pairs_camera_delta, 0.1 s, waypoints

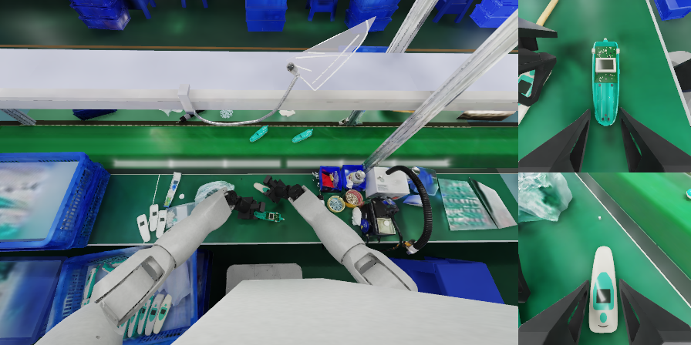R 40 90 1009, -62 -2 79, 51 -77 38, 47. L -15 201 953, 55 46 70, -17 88 -44, 44. Base. Camera 963, 2 -44 -90

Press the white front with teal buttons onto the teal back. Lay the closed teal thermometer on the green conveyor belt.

R: position x=+0 y=+0 z=+0 rotation rx=-0.3 ry=-0.7 rz=-0.5 grip=-8 | L: position x=+0 y=+0 z=+0 rotation rx=+0.0 ry=-0.3 rz=-0.2 grip=-9 | base forward=+0 left=+0 turn_left=+0.0
